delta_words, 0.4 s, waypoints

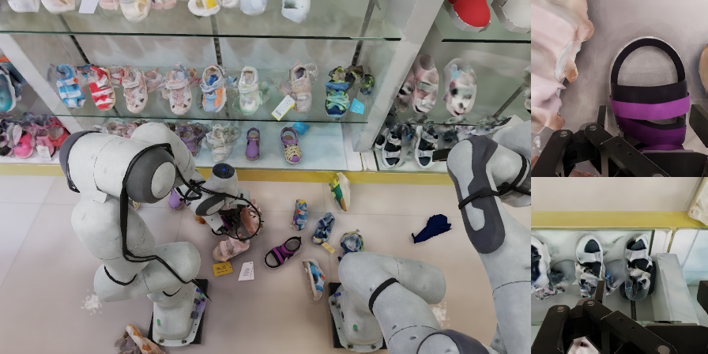R 547 693 510, 2 88 48, -100 0 3, 88. L -153 1088 484, -8 99 -7, -68 0 73, 80. Camera 1108, 0 84 54, 100 0 0

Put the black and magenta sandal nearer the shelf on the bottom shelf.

R right 0 tipaway 0 L left 1 down 1 near 3 tipnear 1 open 1
